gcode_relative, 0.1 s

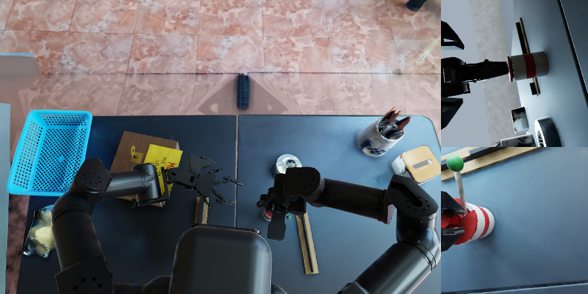R 333 -170 98, 1 -1 -100, 9 100 -1, 14. L 358 -37 158, -15 -97 -21, 96 -19 19, 57. Camera 40 -1 1257, 40 2 -92, 8 -100 1

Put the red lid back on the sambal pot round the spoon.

T1 G91 G1 X0.1 Y0.3 Z-1.4 A0.0 B0.0 C0.0 S0.0
T2 G91 G1 X0.0 Y0.0 Z0.0 A0.0 B0.0 C0.0 S57.9
